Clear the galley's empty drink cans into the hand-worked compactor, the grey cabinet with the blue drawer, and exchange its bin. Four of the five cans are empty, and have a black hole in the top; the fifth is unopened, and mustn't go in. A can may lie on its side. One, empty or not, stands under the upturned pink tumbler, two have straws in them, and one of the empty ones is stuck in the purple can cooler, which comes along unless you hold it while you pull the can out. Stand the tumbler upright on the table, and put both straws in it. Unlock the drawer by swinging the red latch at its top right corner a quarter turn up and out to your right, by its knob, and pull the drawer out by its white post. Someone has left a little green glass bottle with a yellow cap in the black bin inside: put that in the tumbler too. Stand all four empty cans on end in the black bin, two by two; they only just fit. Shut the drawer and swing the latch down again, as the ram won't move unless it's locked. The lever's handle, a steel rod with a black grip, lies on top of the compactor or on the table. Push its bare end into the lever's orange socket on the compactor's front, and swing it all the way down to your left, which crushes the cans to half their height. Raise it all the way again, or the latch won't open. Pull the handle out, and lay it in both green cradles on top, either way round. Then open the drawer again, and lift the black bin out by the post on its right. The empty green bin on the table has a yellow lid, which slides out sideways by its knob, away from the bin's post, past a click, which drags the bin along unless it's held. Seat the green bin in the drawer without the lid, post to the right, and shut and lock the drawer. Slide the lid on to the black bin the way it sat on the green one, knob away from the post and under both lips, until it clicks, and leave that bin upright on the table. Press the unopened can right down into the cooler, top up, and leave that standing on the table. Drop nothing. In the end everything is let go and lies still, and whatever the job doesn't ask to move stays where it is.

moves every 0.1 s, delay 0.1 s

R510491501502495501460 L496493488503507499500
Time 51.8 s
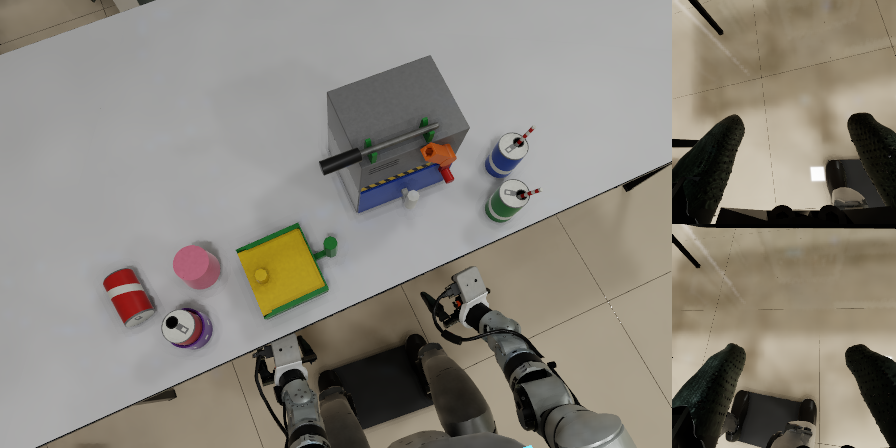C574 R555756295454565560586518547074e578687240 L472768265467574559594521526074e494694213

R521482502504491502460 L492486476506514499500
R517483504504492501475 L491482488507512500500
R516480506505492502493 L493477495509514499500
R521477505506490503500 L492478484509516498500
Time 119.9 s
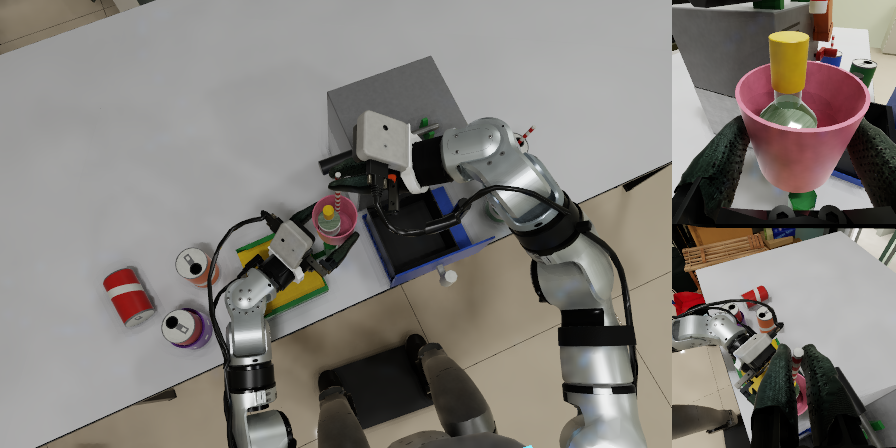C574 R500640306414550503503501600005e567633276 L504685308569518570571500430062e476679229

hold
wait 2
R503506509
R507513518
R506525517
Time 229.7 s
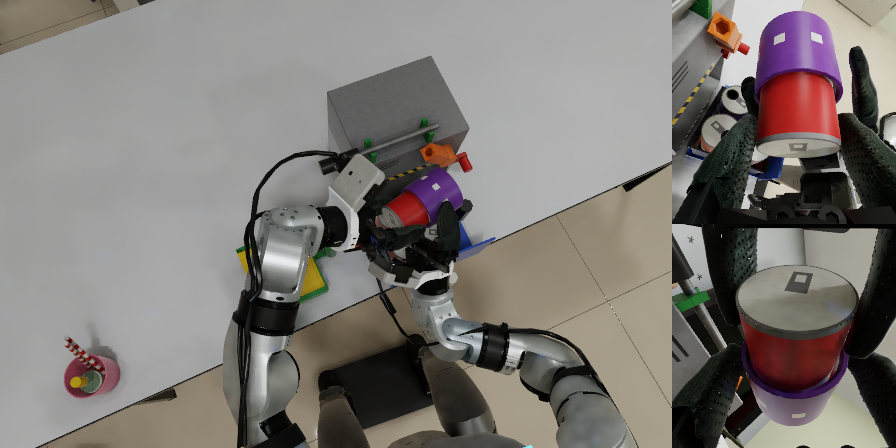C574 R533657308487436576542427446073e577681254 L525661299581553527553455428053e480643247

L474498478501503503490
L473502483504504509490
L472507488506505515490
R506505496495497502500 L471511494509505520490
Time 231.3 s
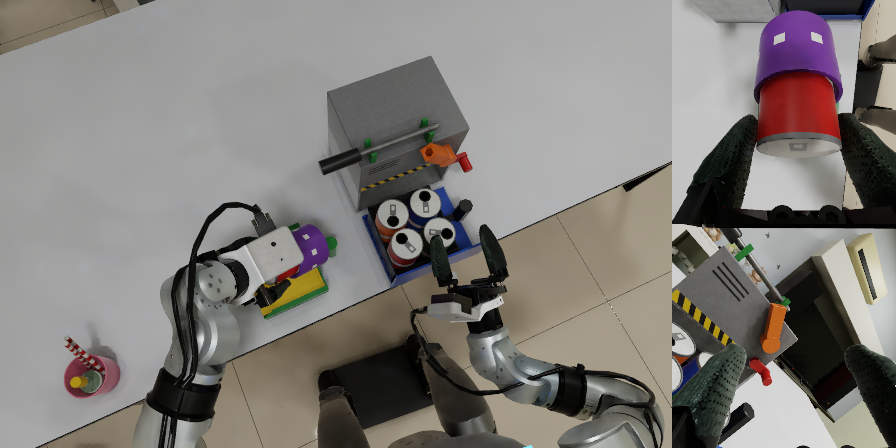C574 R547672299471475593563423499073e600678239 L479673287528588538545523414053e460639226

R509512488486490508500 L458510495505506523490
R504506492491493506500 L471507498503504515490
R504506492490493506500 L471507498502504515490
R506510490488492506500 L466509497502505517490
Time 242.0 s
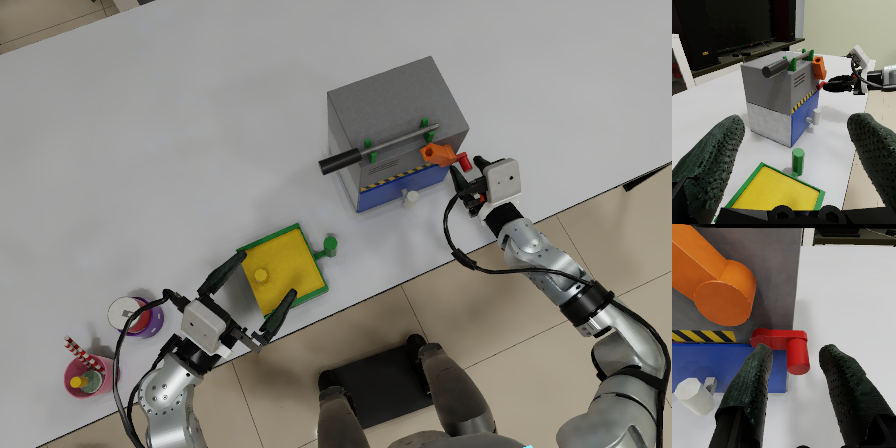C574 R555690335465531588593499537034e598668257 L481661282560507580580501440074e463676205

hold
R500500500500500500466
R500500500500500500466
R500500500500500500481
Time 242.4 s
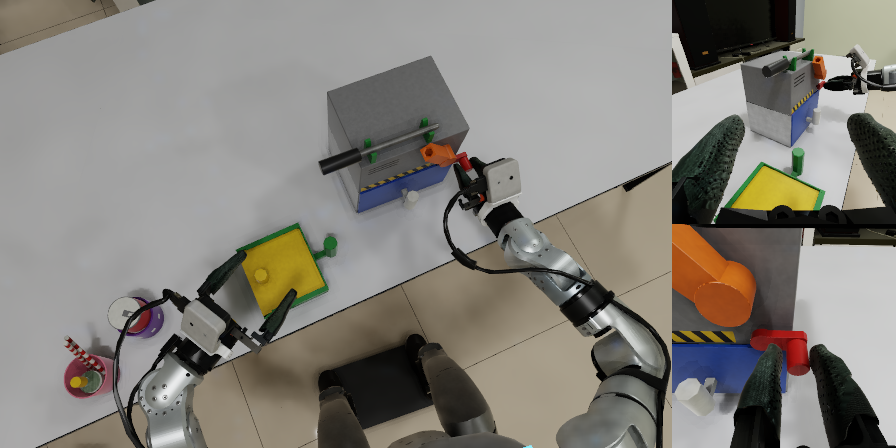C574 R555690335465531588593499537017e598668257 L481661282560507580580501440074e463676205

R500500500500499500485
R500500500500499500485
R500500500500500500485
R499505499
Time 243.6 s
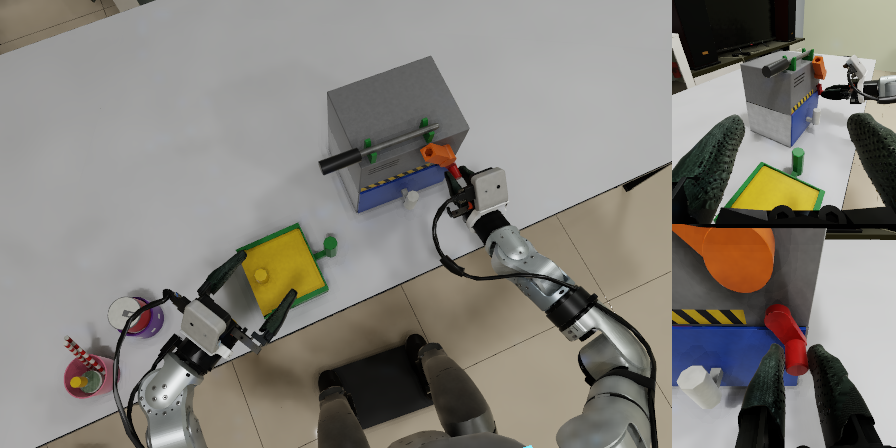C574 R552696333465531589593500537015e595672256 L481661282560507580580501440074e463676205

R493502497
R491502496
R491502496
R493501497
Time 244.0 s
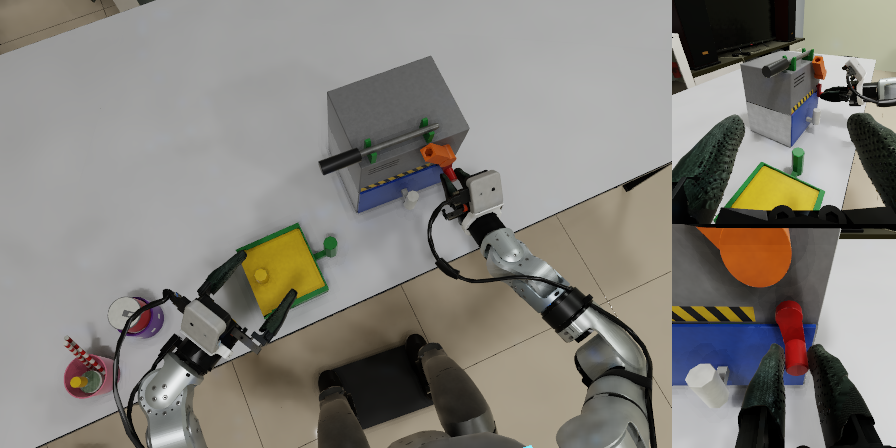C574 R550696333465531589593500537015e594672256 L481661282560507580580501440074e463676205

R495501498
R496501498
R496501498
R497500498
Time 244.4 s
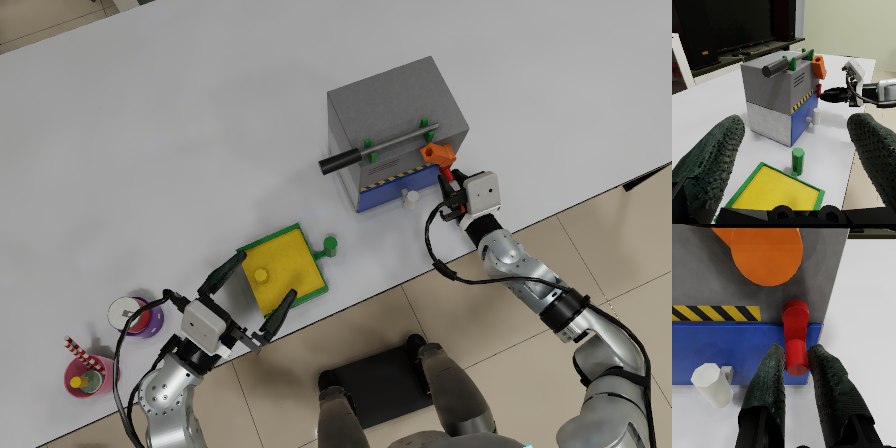C574 R550696332465530589593500537015e594673256 L481661282560507580580501440074e463676205

R497501498
R497501499
hold
hold
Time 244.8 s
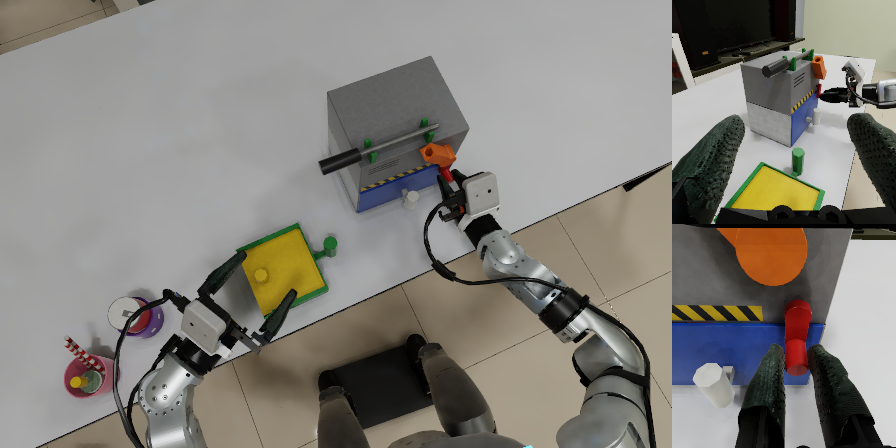C574 R549696332465530589593499537015e594673256 L481661282560507580580501440074e463676205

R499500499499499500520
R499500499499499500520
R500500500499500500515
R502500501
R503500501
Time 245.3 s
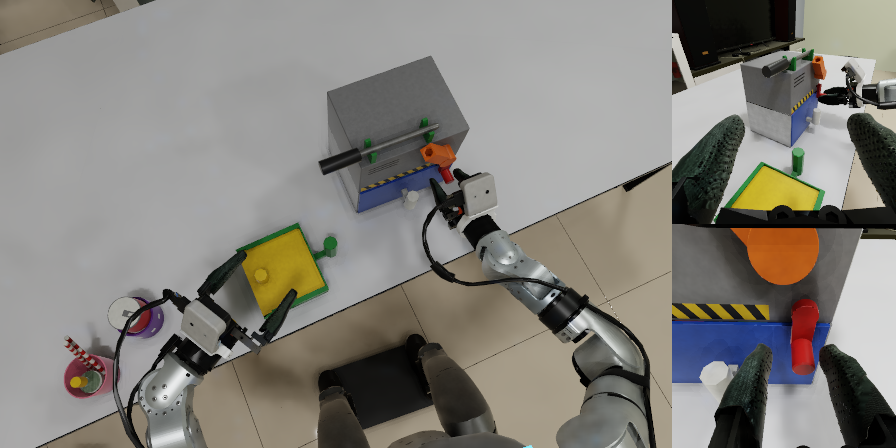C574 R548696332464531588592500538034e594673256 L481661282560507580580501440074e463676205

R502500501
hold
R506494487501500499500
R509488474502499498500
R506486472503498499500
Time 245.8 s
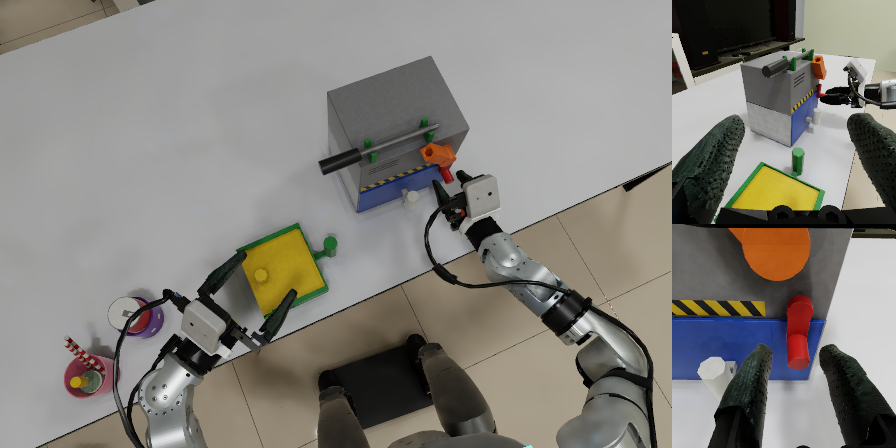C574 R550696329465531588593498537034e596672255 L481661282560507580580501440074e463676205

R493483480507494495500
R487483486510492490500
R484484487513491485500
R482485486513490484500
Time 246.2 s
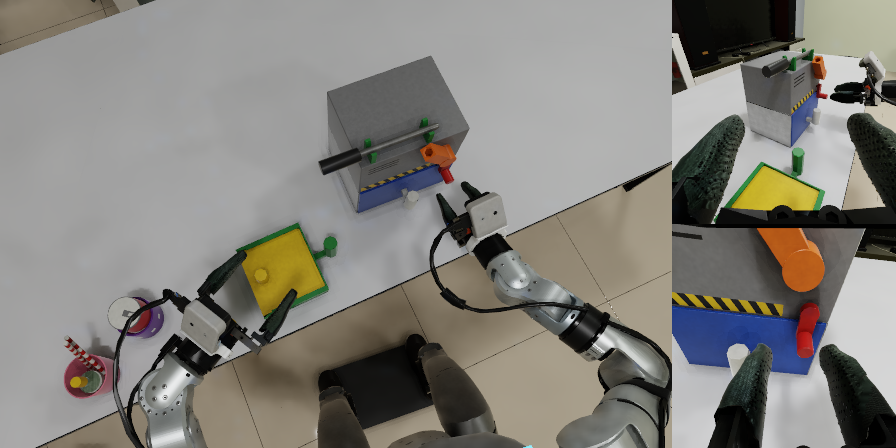C574 R549690322461526588590488543034e601670252 L481661282560507580580501440074e463676205

R481484488514490484500
R481485488514490484500
R480487489514490485500
R480487490513489484500
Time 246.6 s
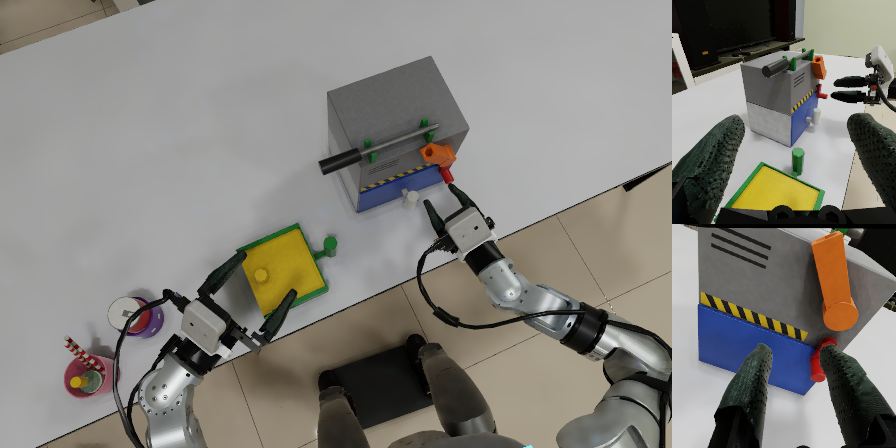C574 R542684319454519587579465550034e601668254 L481661282560507580580501440074e463676205

R480487491513489484500
R479488492513490484500
R478490493513490484500
R478491494513490484500
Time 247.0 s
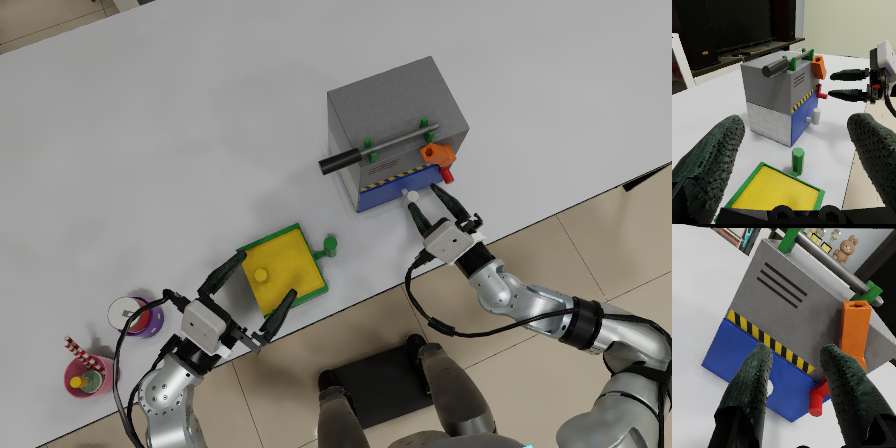C574 R534678316446514583565444552034e600665258 L481661282560507580580501440074e463676205

R478491495513489484500
R479491497513490484500
R479491499513490484500
R480492501513491484500
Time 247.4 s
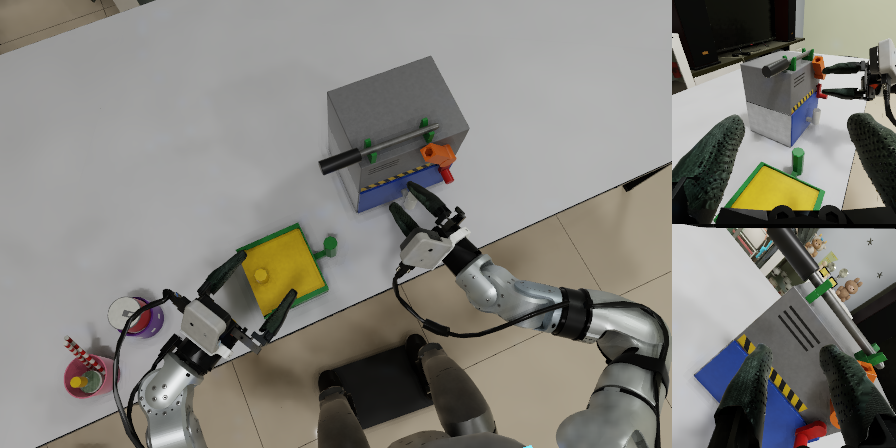C574 R525673315437512577546426549034e596661263 L481661282560507580580501440074e463676205

R481493504514491484500
R483493505514491484500
R482492506514491484500
R482491507514491485500
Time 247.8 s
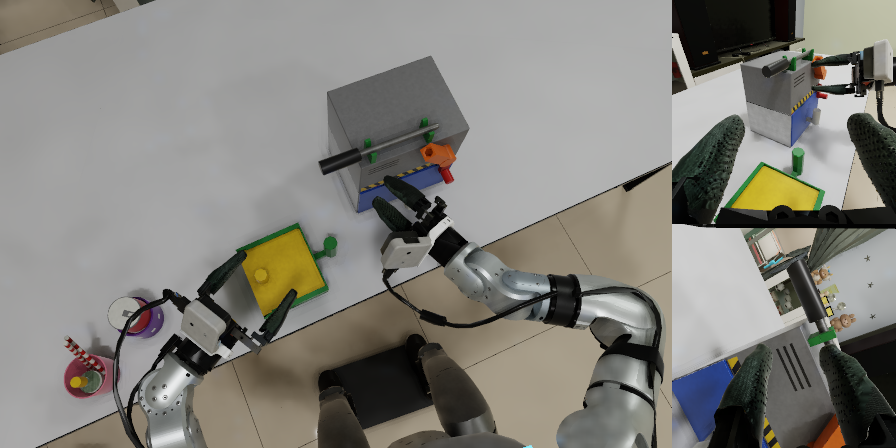C574 R517669315430512570525412540034e592657268 L481661282560507580580501440074e463676205

R484492508514492486500
R486494507512493488500
R489495506510494490500
R493497505506496494500
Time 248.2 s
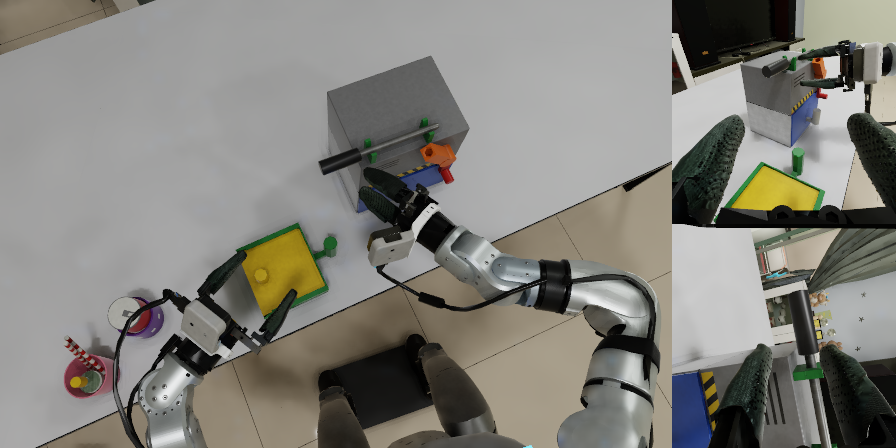C574 R511666317425513564507404528034e589653271 L481661282560507580580501440074e463676205

R495497504505497495500
R494496504505497495500
R493494505507497495500
R493494506507497495500
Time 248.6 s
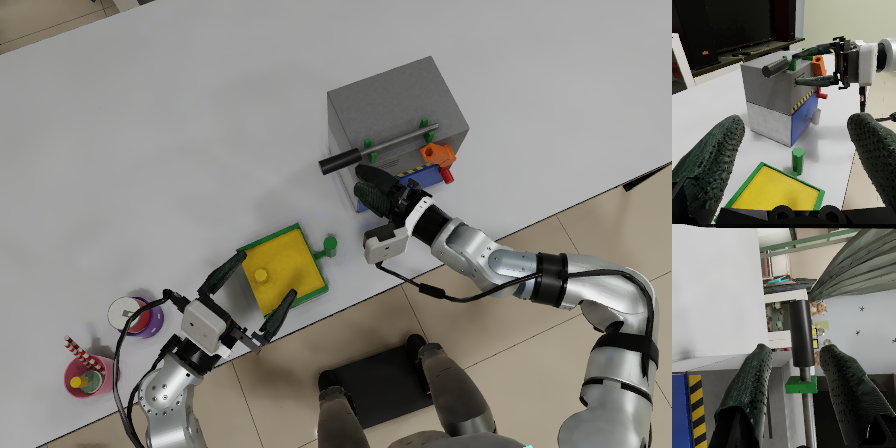C574 R509665318423515561499403523034e587651272 L481661282560507580580501440074e463676205

R494494505506497495500
R495495505505498496500
R497497504504499498500
R499498503
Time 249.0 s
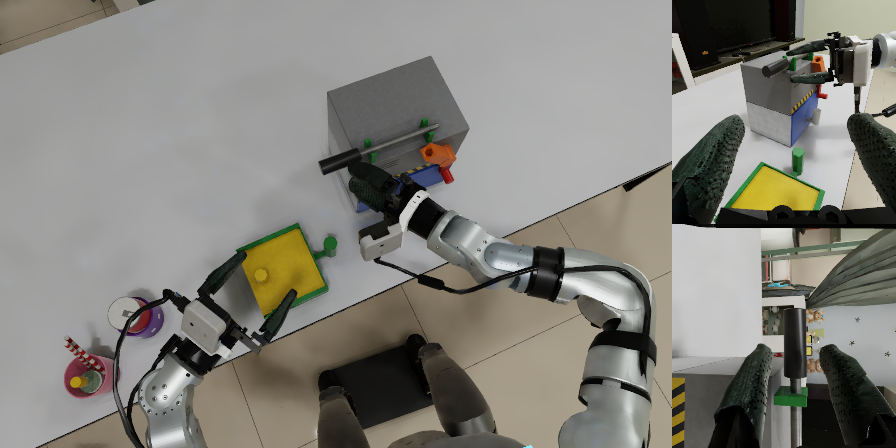C574 R507664319421516559493402518034e585649273 L481661282560507580580501440074e463676205

R500497502
R500496502
R499497502
R500496502
R500497502
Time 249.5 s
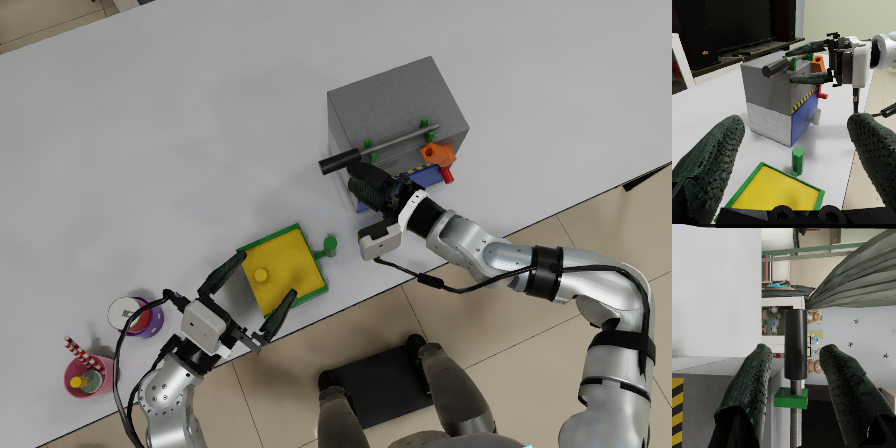C574 R507664319421516559493402516034e585650273 L481661282560507580580501440074e463676205

R500497502
R500497502
R500498501
hold
